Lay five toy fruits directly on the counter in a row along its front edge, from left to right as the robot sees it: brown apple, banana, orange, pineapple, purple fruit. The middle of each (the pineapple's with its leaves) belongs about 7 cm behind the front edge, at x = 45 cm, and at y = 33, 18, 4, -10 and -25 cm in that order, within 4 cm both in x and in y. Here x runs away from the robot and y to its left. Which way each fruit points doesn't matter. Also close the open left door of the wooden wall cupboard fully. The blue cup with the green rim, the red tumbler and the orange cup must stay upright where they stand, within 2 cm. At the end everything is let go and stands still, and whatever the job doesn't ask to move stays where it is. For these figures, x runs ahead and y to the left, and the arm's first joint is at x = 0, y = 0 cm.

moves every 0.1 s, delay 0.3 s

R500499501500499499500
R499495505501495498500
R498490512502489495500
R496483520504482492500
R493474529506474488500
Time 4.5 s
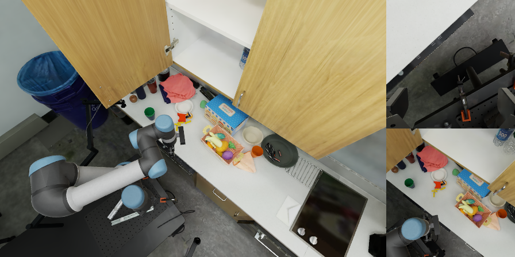C563 R470740339502600499514498401085

R489466537507466485500
R483456545509459481500
R476447551509452478500
R468438555510447474500
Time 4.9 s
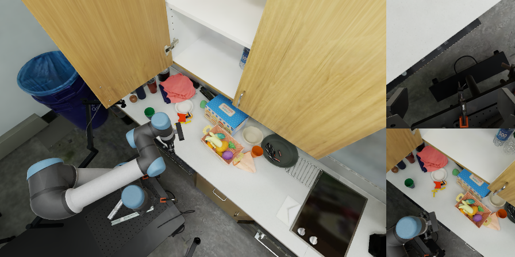C563 R470737343508600502527500404085

R459429558511442471500
R449420558512439467500
R439412556512437464500
R429405552513436462500
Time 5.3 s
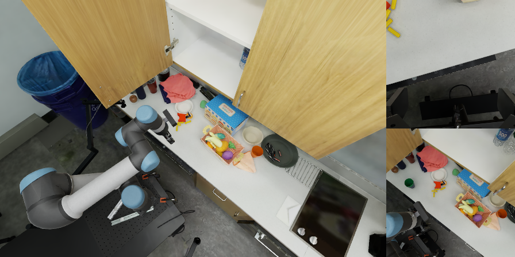C563 R465725355522596515560498420085

R442425537510451470500
R435421531511451468500
R428417524512451466500
R417407518514448462500
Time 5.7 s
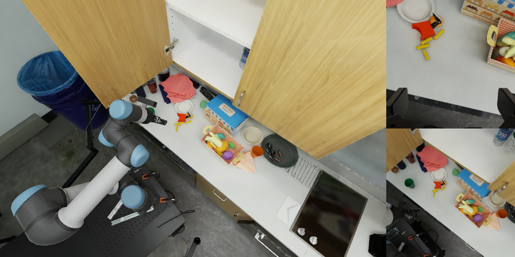C563 R455708368534587535587484454085

R432425512512459469500
R426420504514459467500
R423417496515460466500
R417411487517458463500
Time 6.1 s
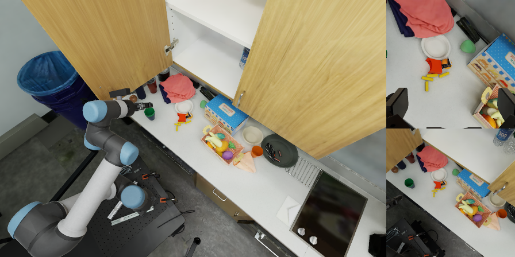C563 R437685377537571560590458495085

R413407478519458461500
R415408470521460462500
R421412463521464464500
R429420459521469467500
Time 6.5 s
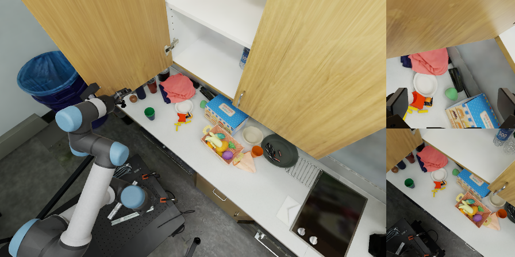C563 R421668378532556577576437515085

R439429458519474471500
R450440461517479475500
R461453466514484481500
R473466474511488486500
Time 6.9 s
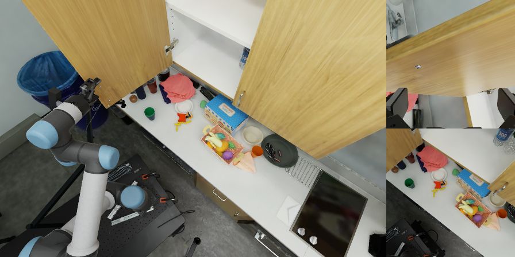C563 R399644371517532593542412522085

R483479483507493491500
R490488489504496495500
R495494494502498497500
R497497497
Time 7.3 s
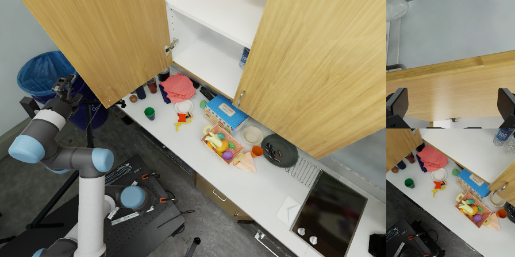C563 R389632363507518598522404516085

R499499498
hold
hold
hold
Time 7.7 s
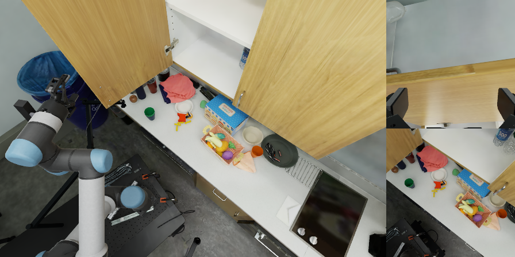C563 R387630361505516599518403515085

R497500505500503499500
R494500511499506498500
R492501516499509496500
R491501518498509496500
R489501519499511495500
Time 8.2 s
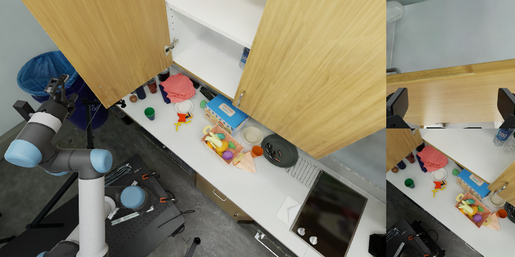C563 R387630361506515599518403514085

R489501520499511495500
R488501521499512495500
R489501519499511495500
R488500520500511495500
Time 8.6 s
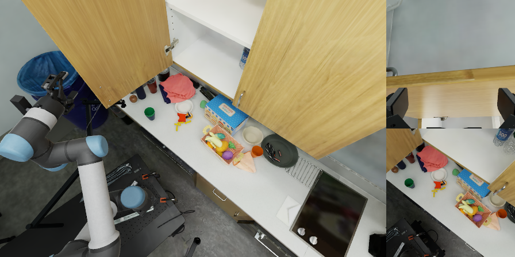C563 R385630365514516598515402514085

R488500520500512495500
R488500521501512494500
R489501520501512495500
R492501521501513495500
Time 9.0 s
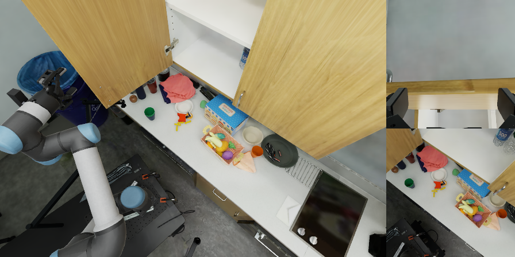C563 R383630369523516596513402513085

R494501522502514495500
R496501523502515494500
R497500521502513495500
R502500521503513495500
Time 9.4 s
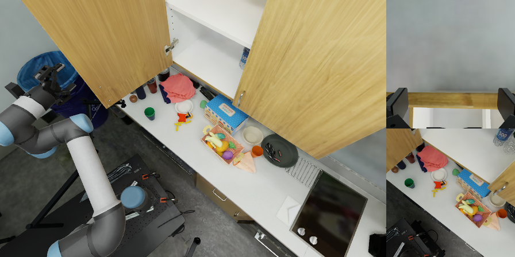C563 R381630373532514594510401512085

R506501520503513496500
R511501520504514496500
R511501518503513496500
R515501516504513497500
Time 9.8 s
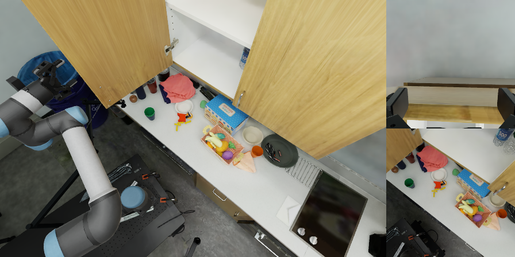C563 R380629379545511589506401509085

R518501514504512497500
R520501513504512497500
R520501511504511497500
R521501506503509498500
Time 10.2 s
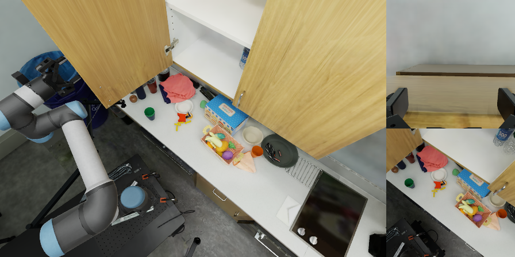C563 R383629383554506584504400505085

R522501502502508498500
R523501499502507499500
R521502498501506499500
R521502496501505499500
